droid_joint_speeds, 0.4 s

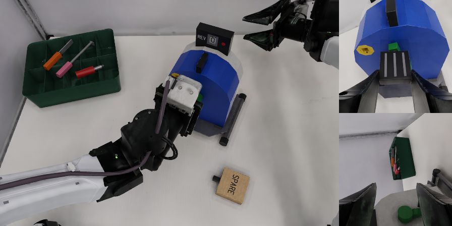R joints -2 131 101 8 -51 70, 576 -170 190, 60 76 -24, -12 -21 -97, 59. L joints -55 84 43 32 -30 4, 316 7 215, 90 -42 -13, -43 -89 -14, 41. Camera -3 6 703, 50 7 -86, 4 -100 -5

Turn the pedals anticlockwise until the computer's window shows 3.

[0.00, 0.00, 0.00, 0.00, 0.00, 0.00, 0.29, 0.21, 0.01, -0.22, 0.24, 0.19, -0.13, 1.00]
